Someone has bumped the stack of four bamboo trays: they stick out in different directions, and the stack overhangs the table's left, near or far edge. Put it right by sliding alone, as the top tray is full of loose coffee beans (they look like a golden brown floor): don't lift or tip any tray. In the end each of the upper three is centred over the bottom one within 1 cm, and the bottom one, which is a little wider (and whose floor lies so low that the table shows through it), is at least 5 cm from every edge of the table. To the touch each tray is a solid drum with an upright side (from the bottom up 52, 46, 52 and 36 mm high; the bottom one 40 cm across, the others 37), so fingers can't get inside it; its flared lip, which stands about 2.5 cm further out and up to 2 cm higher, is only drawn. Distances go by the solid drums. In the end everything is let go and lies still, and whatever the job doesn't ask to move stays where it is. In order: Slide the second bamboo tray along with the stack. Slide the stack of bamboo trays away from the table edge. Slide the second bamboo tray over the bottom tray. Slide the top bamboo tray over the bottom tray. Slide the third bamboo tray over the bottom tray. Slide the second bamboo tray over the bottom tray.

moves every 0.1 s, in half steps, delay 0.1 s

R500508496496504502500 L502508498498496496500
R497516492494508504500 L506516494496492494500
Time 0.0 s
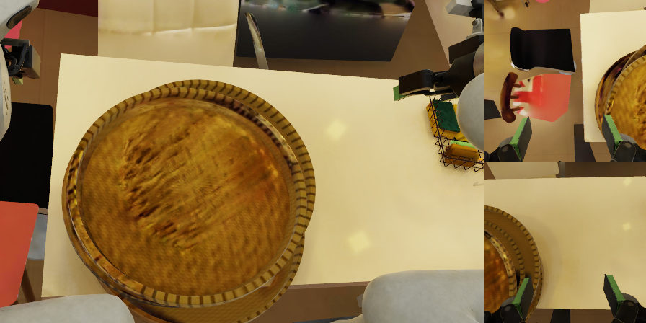C554 R613638389492588546598500517088e623592239 L447637360490588546599504515088e490593216

R495540482485520509500 L513540485489480485500
R490560473477530516500 L521560478484470479500
R488574467471538520500 L526574474480462473500
R487580465469542520500 L528582474478458471500
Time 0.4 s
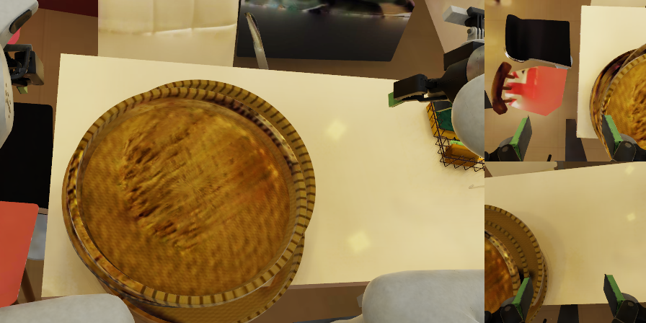C554 R612643387491591542599506509088e622591240 L449642358492591542597497524088e491593217

R488582467467544520500 L528582474478458471500
R488580467467544520500 L526582474478458471500
R486580467467544520500 L526582474478458471500
R486580467467542520500 L528580474478456471500
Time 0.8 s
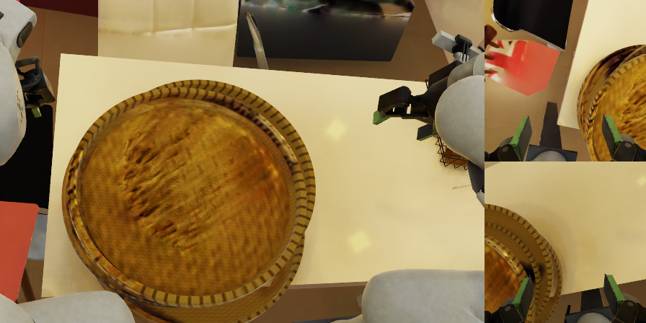C554 R610657381488595528597517484088e619588242 L453656353500595530588486546088e493590220

R484580467467542520500 L528580474478456471500
R484580467467544520500 L528580476476456472500
R482578467467544520500 L526580476476458470500
R482578467465544520500 L524580476476458470500
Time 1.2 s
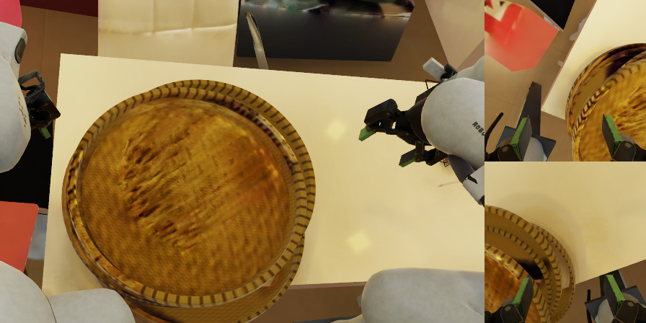C554 R608668377484597518591522465088e617585246 L457667350507597521575480563088e494586224

R484578469467544520500 L520582477476458470500
R484580471467544520500 L518582477476456470500
R488580475467544522500 L515582479478456469500
R490580479469544522500 L511582481480456471500
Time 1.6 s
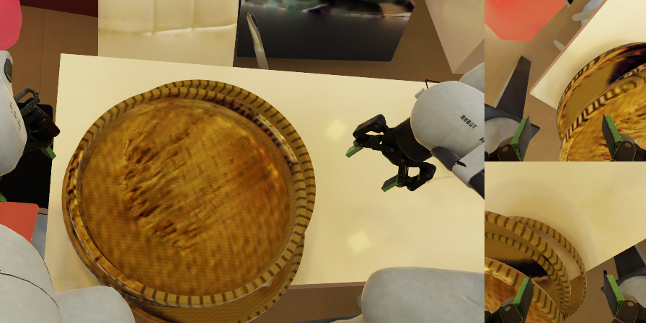C554 R605680371475597505578523441088e616579254 L461680345521597511555479581088e493580232

R493582480469544522500 L507582481480456471500
R495582480469544522500 L505582482480456469500
R497584480467544522500 L505582482480456469500
R501584482467546520500 L507584481478456469500e459452603
